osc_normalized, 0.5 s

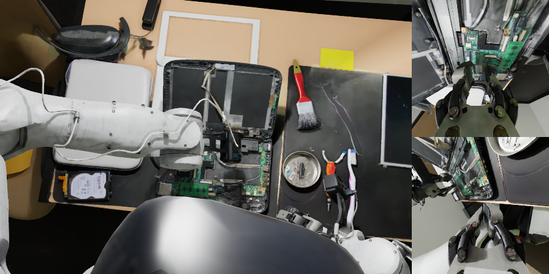R 241 -147 78, 24 71 -67, -21 -63 -74, 0. L 310 91 47, 0 0 -100, -96 -26 0, 25. Camera 177 9 1024, 20 5 -98, 26 -97 0

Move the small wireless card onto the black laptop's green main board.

[0.000, 0.000, 0.000, 0.000, 0.000, 0.000, 1.00, -0.004, 0.002, -0.077, 0.000, 0.000, 0.000, 1.00]
